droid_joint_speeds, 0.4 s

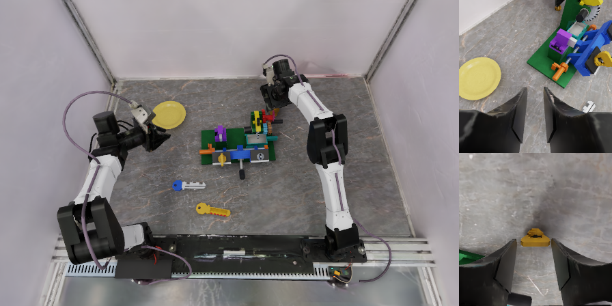R joints 15 144 129 -43 -3 -6, 559 -141 46, 48 20 -85, 37 -93 0, 51. L joints 13 73 45 -6 57 30, 342 249 186, 63 -72 -30, -75 -66 1, 22. Camera -160 0 962, 48 4 -88, 2 -100 -3

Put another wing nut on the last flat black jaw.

[0.00, -0.01, -0.03, 0.02, 0.01, -0.01, 0.42, 0.00, 0.00, 0.00, 0.00, 0.00, 0.00, 0.73]
